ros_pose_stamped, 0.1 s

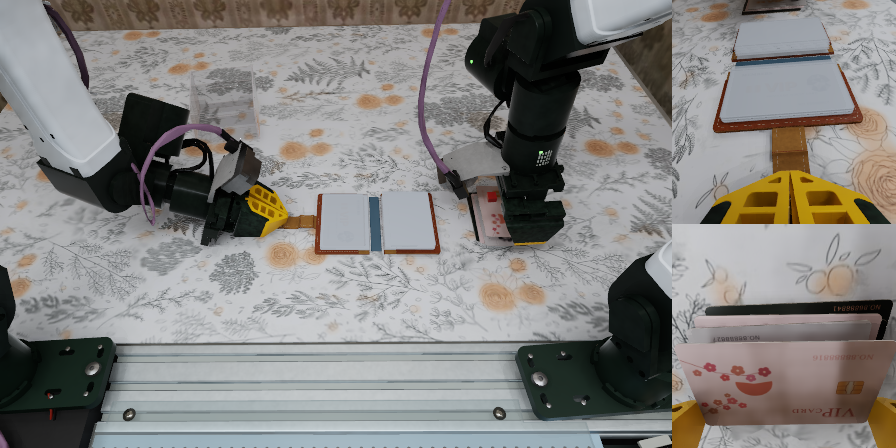R 214 -250 29, 1 -12 -99, 100 -4 1, 84. L 215 54 13, -3 -93 -37, -100 5 -4, 0. Camera -161 -33 457, 63 2 -77, 0 -100 -2
right_pose: {position: {x: 0.2137, y: -0.2503, z: 0.0289}, orientation: {x: 0.719, y: 0.692, z: -0.039, w: 0.048}}
right_gripper: {position: 0.0845}
left_pose: {position: {x: 0.2155, y: 0.0538, z: 0.0127}, orientation: {x: 0.562, y: -0.608, z: 0.400, w: 0.393}}
left_gripper: {position: 0.0000}

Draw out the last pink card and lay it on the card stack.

right_pose: {position: {x: 0.2156, y: -0.2557, z: 0.0218}, orientation: {x: 0.712, y: 0.699, z: -0.050, w: 0.049}}
right_gripper: {position: 0.0932}
left_pose: {position: {x: 0.2088, y: 0.0594, z: 0.0032}, orientation: {x: 0.586, y: -0.601, z: 0.375, w: 0.393}}
